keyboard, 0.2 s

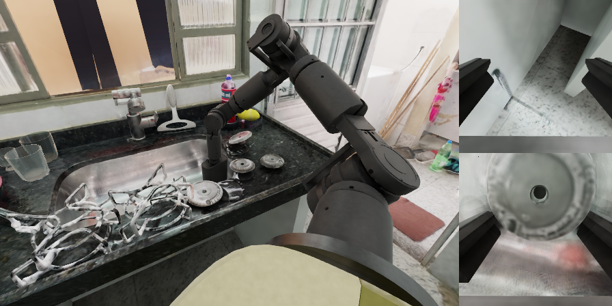R -52 609 600, -1 100 0, 72 1 69, 70. L -680 788 -109, -63 67 38, 53 1 85, 78. Base. Head -57 32. Camera 435, 0 53 85, 100 0 0

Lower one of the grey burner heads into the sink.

R> r1 x3
